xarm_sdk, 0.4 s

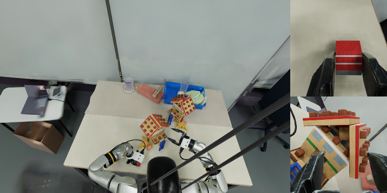R 282 -84 257, 51 86 -9, 70 -34 63, 50. L 188 102 24, -21 -44 -87, -91 42 1, 25. Camera -103 78 1016, 66 -1 -75, 2 -100 3
right.set_servo_cartesian([282.0, -83.7, 257.5, 98.4, -50.5, 142.9])
right.set_gripper_position(519)
left.set_servo_cartesian([187.9, 102.2, 24.0, 179.2, -29.2, -114.3])
left.set_gripper_position(265)

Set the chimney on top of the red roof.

right.set_servo_cartesian([282.0, -83.7, 257.2, 98.2, -50.4, 143.0])
left.set_servo_cartesian([189.7, 98.9, 46.5, 179.7, -28.8, -100.2])
left.set_gripper_position(0)
